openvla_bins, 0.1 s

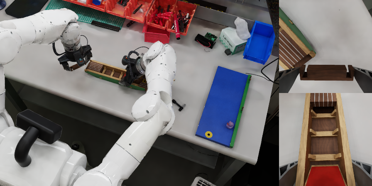R -71 -74 1388, -57 23 79, 34 -81 48, 66. L -280 -127 1351, -5 44 90, -85 44 -27, 73. Camera 1181, 0 -51 -86

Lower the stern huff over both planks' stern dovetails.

128 128 128 128 128 128 76 131 126 129 128 120 116 99
